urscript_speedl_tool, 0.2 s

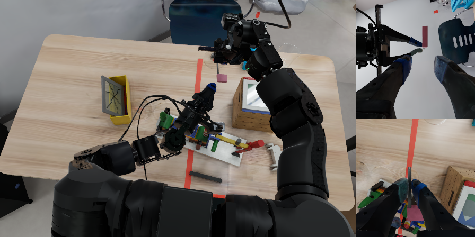R 119 637 456, -19 93 31, 98 19 4, 4. L 93 646 368, 55 0 84, -22 96 15, 29. Camera 863, 0 92 39, 100 0 0

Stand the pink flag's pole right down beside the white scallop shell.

speedl(in_tool([0.010, -0.028, 0.006, 0.04, 0.01, -0.02]), a=5) # right
rq_move(255) # right
speedl(in_tool([0.000, 0.000, 0.000, 0.00, 0.00, 0.00]), a=5) # left
rq_move(178) # left
